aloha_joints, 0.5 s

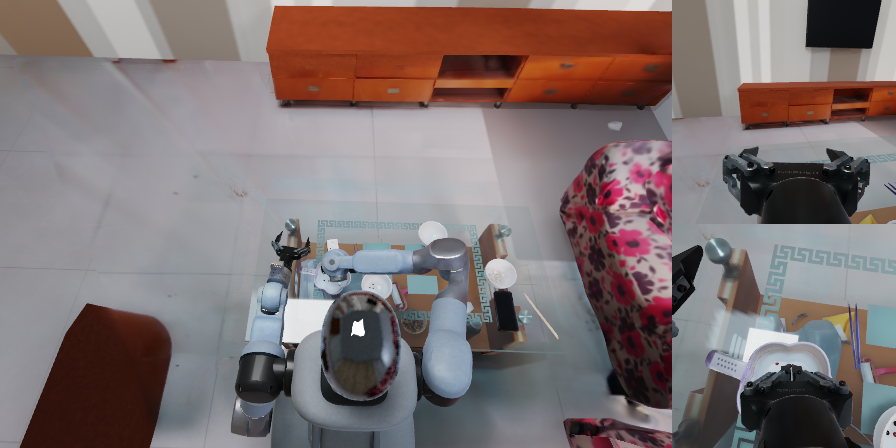R joints 16 76 -76 95 141 -8 68, 444 62 17, 29 6 -96, 17 -98 -1, 4. L joints 74 -80 -31 -116 -9 25 6, 537 205 147, 95 -16 -28, -16 -99 0, 103. Camera -97 42 1384, 48 1 -88, 3 -100 1
[1.293, -1.389, -0.544, -2.017, -0.158, 0.443, 0.104, 1.00, 0.278, 1.319, -1.323, 1.650, 2.464, -0.143, 1.194, 0.04]

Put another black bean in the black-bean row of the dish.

[1.293, -1.389, -0.544, -2.017, -0.158, 0.443, 0.104, 1.00, 0.275, 1.320, -1.327, 1.651, 2.460, -0.141, 1.193, 0.18]
